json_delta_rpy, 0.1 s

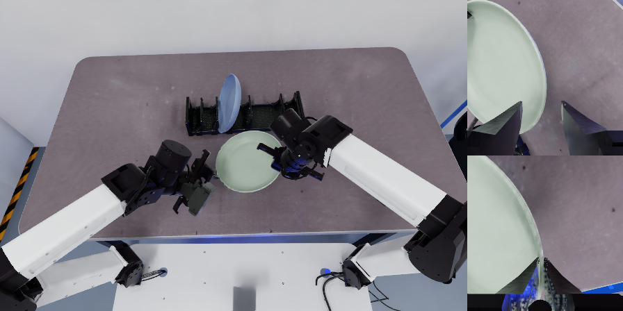R 240 -102 154, 20 18 -96, -40 -88 -25, 3. L 202 78 160, 32 -57 -76, -59 51 -63, 35. Camera -87 6 818, 49 2 -87, 1 -100 -2

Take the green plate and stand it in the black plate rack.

{"right": {"grip": 0.00}, "left": {"grip": 0.40}}
